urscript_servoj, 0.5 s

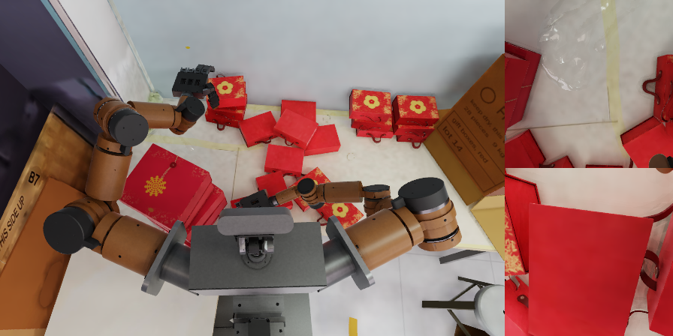R joints 128 -93 14 50 -43 24 -128, 185 -7 74, 15 -23 -96, -32 -93 17, 144, tips -95 -48 166, -177 -202 122, -155 -226 118, -37 -90 43, -19 -109 34. L joints -40 88 -126 84 -50 -57 53, 671 196 349, -12 -21 -97, 85 48 -21, 150, tips -95 47 166, -182 207 116, -158 230 113, -37 90 42, -19 109 35. Camera -213 -3 1569, 40 1 -92, -2 -100 -2
servoj([2.2272, -1.6316, 0.2476, 0.8653, -0.7546, 0.4153, -2.2255]) # right
rq_move(10) # right
set_thumb([-0.095, -0.048, 0.166]) # right
set_index([-0.177, -0.202, 0.122]) # right
set_middle([-0.155, -0.226, 0.118]) # right
set_ring([-0.037, -0.090, 0.043]) # right
set_little([-0.019, -0.109, 0.034]) # right
servoj([-0.7022, 1.5353, -2.1911, 1.4644, -0.8683, -0.9892, 0.9199]) # left
rq_move(1) # left
set_thumb([-0.095, 0.047, 0.166]) # left
set_index([-0.182, 0.207, 0.116]) # left
set_middle([-0.158, 0.230, 0.113]) # left
set_ring([-0.037, 0.090, 0.042]) # left
set_little([-0.019, 0.109, 0.035]) # left

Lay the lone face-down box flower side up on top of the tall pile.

servoj([2.1889, -1.6958, 0.2888, 0.7396, -0.7108, 0.4673, -2.3463]) # right
rq_move(40) # right
set_thumb([-0.094, -0.052, 0.164]) # right
set_index([-0.164, -0.190, 0.134]) # right
set_middle([-0.141, -0.214, 0.131]) # right
rq_move(3) # left
set_thumb([-0.095, 0.047, 0.167]) # left
set_index([-0.183, 0.207, 0.116]) # left
set_ring([-0.037, 0.090, 0.043]) # left
